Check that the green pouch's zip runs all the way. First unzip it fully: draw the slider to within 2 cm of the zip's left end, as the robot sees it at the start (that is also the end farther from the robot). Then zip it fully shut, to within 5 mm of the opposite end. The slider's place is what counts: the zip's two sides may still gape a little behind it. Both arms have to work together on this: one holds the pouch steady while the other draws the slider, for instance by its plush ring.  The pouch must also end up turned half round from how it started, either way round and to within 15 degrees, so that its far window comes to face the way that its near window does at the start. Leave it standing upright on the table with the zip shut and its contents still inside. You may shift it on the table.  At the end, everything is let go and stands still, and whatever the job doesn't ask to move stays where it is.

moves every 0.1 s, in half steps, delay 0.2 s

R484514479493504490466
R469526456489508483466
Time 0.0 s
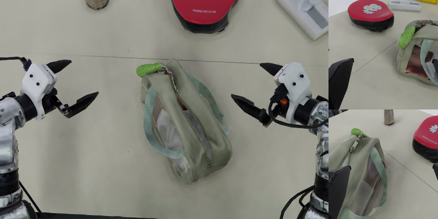C572 R537681324428536560567509574084e569682257 L460685328573535558563496423083e430684259

R462526451489508483479
R462526449489508483500
R467526452487510481500
R469528452487510481500
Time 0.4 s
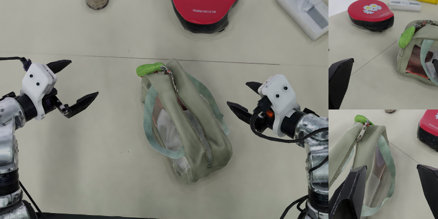C572 R532685318434546560570507571050e568684255 L460685328573535558563495423083e430684259

R482520469489508487500
R484516473491504491500
R484514475491504491500
R482514471491502493500
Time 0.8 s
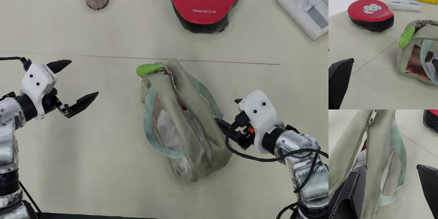C572 R528689312443556560574504567050e567686256 L460685328573535558563495423083e430684259

R478514473492500495500
R482514479494500496500
R487512483494502496500
R489510485494502494500
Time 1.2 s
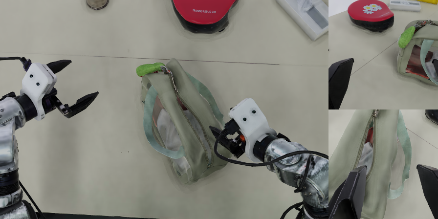C572 R525691308447561559576502565050e568684256 L460685328573535558563495423083e430684259

R489510483494500496500e517478491
R489510485494500496500e523472486
R491506491
R487506493
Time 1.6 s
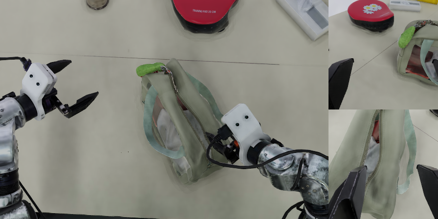C572 R524693305451564559577500564050e569682256 L460685328573535558563495423083e430684259

R496502498
hold
hold
hold
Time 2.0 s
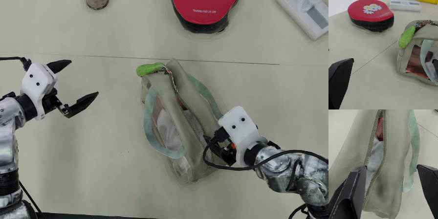C572 R523693304450565558576501565050e571681254 L460685328573535558563495423083e430684259

R501524520504512504500
R501548536508522505500
R501552542510522503500
R501538536510514501500e497520488
R498534528506506500500e502506494
R494538525
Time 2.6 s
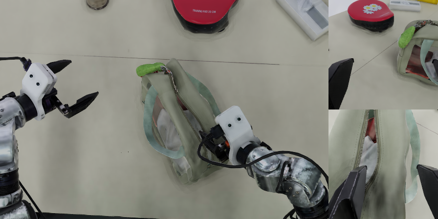C572 R521701309453562563582503558050e568687253 L460685328573535558563495423083e430684259

R495526516500502498460
R501514508500502498460
R504508502500502498463
R498504498498500500481
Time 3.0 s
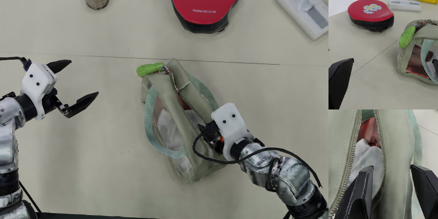C572 R521705312454560565583502556028e568688252 L460685328573535558563495423083e430684259

R500504498500500498484
R500504498500500498484
R500504498500500498485
R500504494498490498490 L498504476500512502493
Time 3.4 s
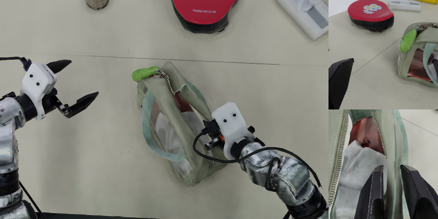C572 R521706313455560566583502555016e568688252 L460685328573535558563495423083e430684259

R499506490498482498490 L496508450498524504493
R499508484500470498490 L495508432498532506495
R499508482500464498490 L497500428502534504500
R501510482500460498490 L497500428502534504500
R499512482500460498490 L497500428502534504500
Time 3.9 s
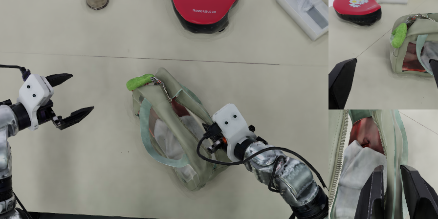C572 R520705310446560559575502566016e570686251 L460688320579538547553495415076e427684255

R499512480500460498490 L499500434502534506500
R501512480500460496490 L501502436502534506500
R501512480498460494490 L508504443500534506500e482478477
R501512480498460494490 L512508449500532506500e483474481
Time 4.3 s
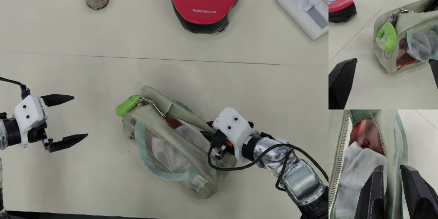C572 R518705306430558542553503585016e573681250 L459689306587541528532496405076e424683249

R499512480498462494490 L523512454498530504500
R498512478500462496490 L531516460498528502500
R499514480500464496490 L534514464498526504500
R499514482500470496490 L532514470498522506500e494484498
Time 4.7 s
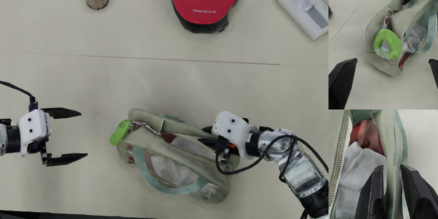C572 R516705302422558523529503596016e573679251 L462690298589544512515498401076e422680247

R499516486498476496490 L526512476500518504500e494478498
R501516492498486496490 L517506487500512502500
R504514494498490496490 L515504489500508500500
R504514496498494496490 L513504491500508502500
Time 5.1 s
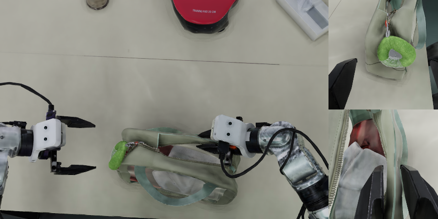C572 R515706299419558509512502599016e572679253 L467693293589546501503497400076e421678247

R504514496498494496490 L513504489500508502500
R504514496498494496490 L511504491500508502500e496484502
R502514496498494496490 L511506489500508502500e496480500
R502514496498494496490 L511504489498508500500
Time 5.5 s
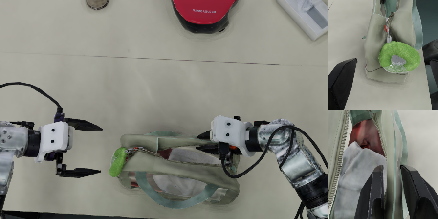C572 R514706298419558505508502600016e572679254 L469693292588548497498498400076e421677248

R504514496 L510504493
R504512498
R504512498
R504512498
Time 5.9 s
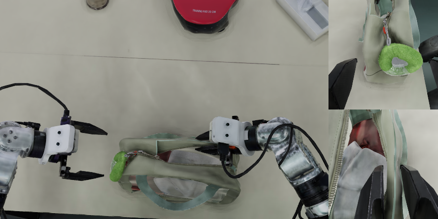C572 R514706298419558503505501600016e571679254 L471694290587548493494497400076e421676248

R504512498
R504512498
R504512498
R504512498
R504510498
R504512498
R504512498
R504510498
R504510498
R504510498
R504510498 L522498504501494516460
R504510498 L545496509502490530460
R504510498 L556506502498490534468
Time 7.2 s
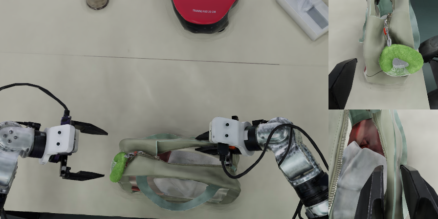C572 R514706298419558503504501600016e571679254 L472693291587549495496498400062e421675249

R504510498 L550522496494490530488
R504510498 L538534495492492523500
R504510498 L530538494493494519500
R504510498 L524538496495496512500
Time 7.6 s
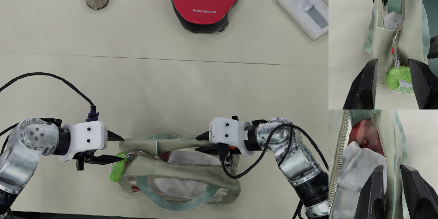C572 R514706298419558503504501600016e571679254 L482693292578563499500498400031e423672254

R504510498 L520534497499498508500
R504510498 L510524499500498504469
R504510498 L502514500500498504469
R504510498 L498510500500500504484
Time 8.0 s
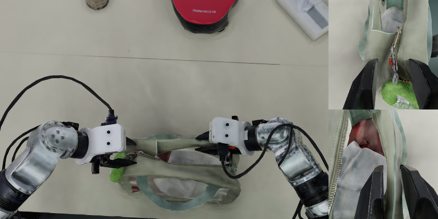C572 R514706298419558503504501600016e571679254 L486697291576566499502496400024e424674256

R504510498 L498508498
R504510498 L498508498
R504510498 L498508498
R504510498 L478504502
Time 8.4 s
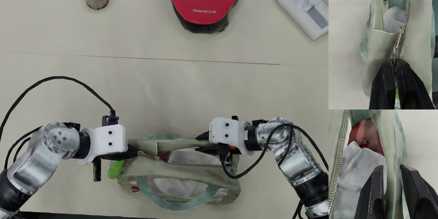C572 R514706298419558503504501600016e571679254 L486698292575566500503497400003e424674256

R504510498 L458500503
R504510500 L444518506
R506510500 L442536506
R506512500 L454560505
R506510500 L462572505500500506498
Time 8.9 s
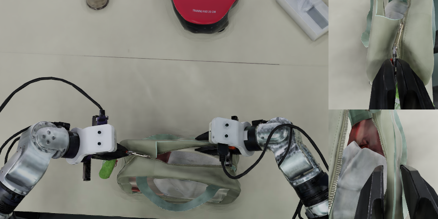C572 R514706298419558503504501600016e571679254 L480700292575566500502497400003e423674253

R506510500 L474566504500500506498
R506510500 L476566502501498508498
R506510500 L478564502499496508498
R506510500 L482560499499498508498
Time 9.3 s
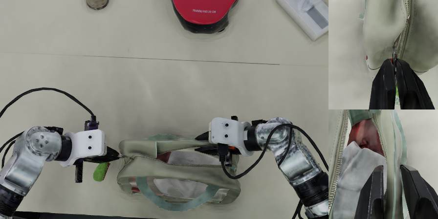C572 R514706298419558503504501600016e571679254 L475711292575566499501497400003e423678250

R506510500 L486542499498498506498
R506510500 L484538499498498506498
R506510500 L486536501498496506498
R506510500 L486536501498498506498
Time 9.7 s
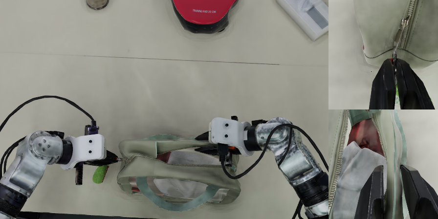C572 R514706298419558503504501600016e571679254 L474717292575567499501498400003e423681250

R506510500 L486532499498496506498
R506510500 L486530501498496506498
R506510500 L488528501498496506498
R506510500 L490528501
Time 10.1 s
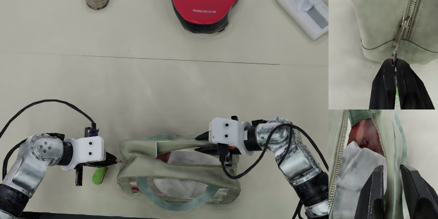C572 R514706298419558503504501600016e571679254 L473722292574567499501497400003e424683249

R506510500 L488526499
R506510500 L490520499
R506510498 L490516501
R506510498 L490514499
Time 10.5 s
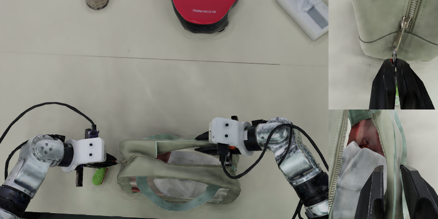C572 R514706298419558503504501600016e571679254 L473724292574567499501497400003e424684249

R506510500 L490514499
R506510500 L492512499
R506510500 L492510501
R504510498 L492510501
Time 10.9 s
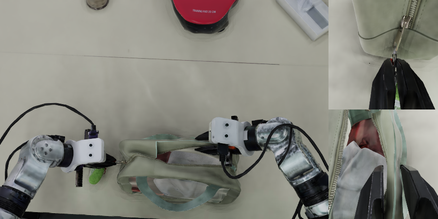C572 R514706298419558503504501600016e571679254 L472725292574568499502497400003e425684249

R504510498 L492510501
R506510498 L494508498
R504510498 L494508498
R504510498 L492508501
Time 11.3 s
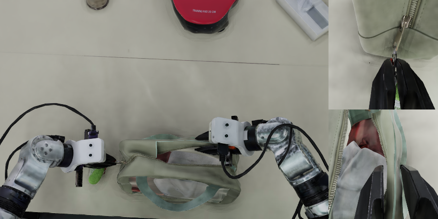C572 R514706298419558503504501600016e571679254 L472725292573568499502497400003e424684249

R506510498 L492508501
R506510498 L492508499
R506510498 L494508498
R506510500 L492508501
R506510498 L486480501
R506510498 L480454501
R506510498 L496430500
R506510498 L522418498500500500498
R506510498 L532434496
R502510498 L538432493502506496498
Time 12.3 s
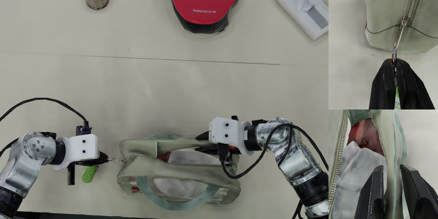C572 R514706298419558503504500600016e571679254 L469717293569572501505497400003e422679249

R502510498 L530432494498502502498
R502510498 L520438497
R504510496 L524436496500500506498
R504510496 L530434496501500508498
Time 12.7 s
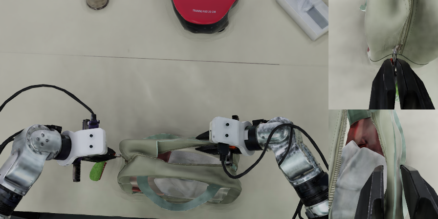C572 R514706298419558503504500600016e571679254 L475707293570572500503497400003e422674252

R502510496 L542436495499500510498
R504510496 L547452491497498512498
R504510496 L561480490497498510498
R502510496 L571500487497498508498
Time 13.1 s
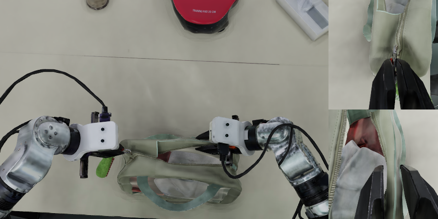C572 R514706298419558503504500600016e571679254 L481695292566575500502498400003e425670258

R502510496 L555512488496498506498
R504510496 L555514488
R504510496 L559518488496500500498
R502510496 L571520487
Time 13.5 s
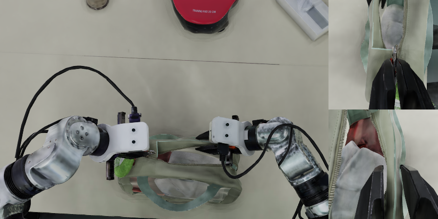C572 R514706298419559503504500600016e571679254 L492693291564577500502498400003e432670267

R502510496 L571522485
R502510496 L545514491
R504510496 L518508495
R502510496496502498514 L502504496498500500526
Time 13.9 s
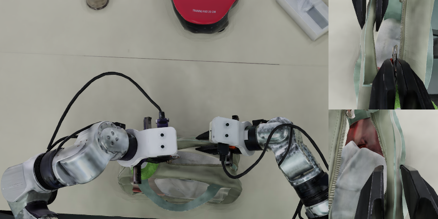C572 R514706298419559503504500600016e571679254 L505696289564577500503498400003e441674274

R502510498496502498505 L502504496498500500526
R502508498 L502502498500500500518
R502506500
R502504500
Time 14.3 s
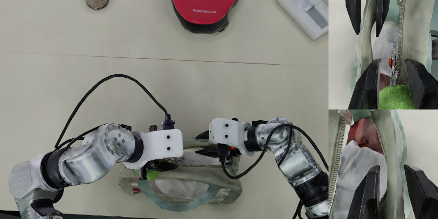C572 R514707297419559502504502600021e571679254 L506696288564577499502496400027e443676275

R502504500
R502504502
R504480502497502492500 L484476505500504494500
R506454504497502484500 L469450510501508486500
R506434500498500476500 L451446513502512478540e431464459
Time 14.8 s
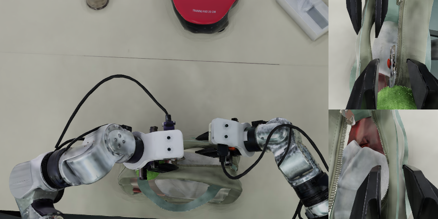C572 R514707297420560502504502600021e571678255 L506696288564577499502497400028e442675274

R502428496500498476500 L450454508504518472540e434480449
R501436484496498470500 L440474504506522470540
R500444478496500468500 L442486500510526469522
R501464482496502476500 L456490507513516479509
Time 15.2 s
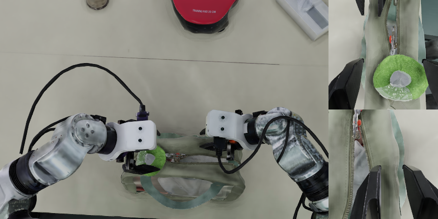C572 R516696298432574502504501600020e571669259 L495689290574567493494496400074e431671266

R491478481496502476515 L464494507515514479500
R479482481496502474515 L464500507513514479500
R475484484498502476509 L463504509513510481500
R479492487497504480500 L476504508513508485500
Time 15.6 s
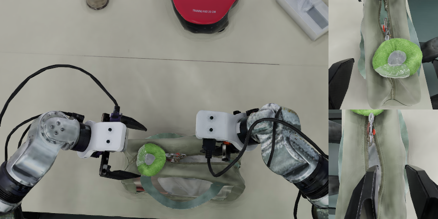C572 R515691295444583500505503600030e568662262 L488689290581557489485501401082e426674259

R481494489499504484500 L484508505509504487500
R481494491501502488500 L488510503507504489500
R483494493501502490500 L490508503505502492500e495500490
R481494493499500492500 L492508503505502492500e495496492
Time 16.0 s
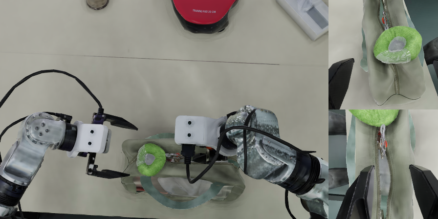C572 R511690292455589499505504600034e563658267 L484691291586550488482508402082e425677255

R484492495501502492500 L492508499501502492500
R484492495501502492500 L494510498501502490500
R486492495502502494500e482474505 L494508498501502492500
R490492497e490478501 L496504498
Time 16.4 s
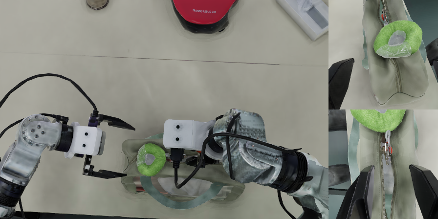C572 R508690290461592500506503600034e559656269 L483693291588546488481512403082e424678254

R496494498
R496496500
R494492502
R494492502
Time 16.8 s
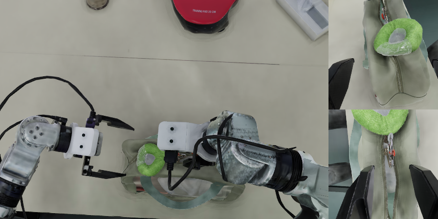C572 R508690290464593500507503600034e557653269 L483693291589543488481513403082e424679253

R494492502
R494492502
R494492502
R494492502
R494492502
R496494500
R496496500
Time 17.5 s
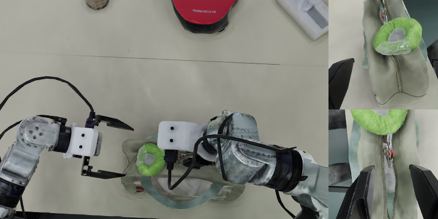C572 R507690290464593500507503600034e557653269 L482693291589543488481513403082e424679253

R498496500
R498496500
R498496500
hold
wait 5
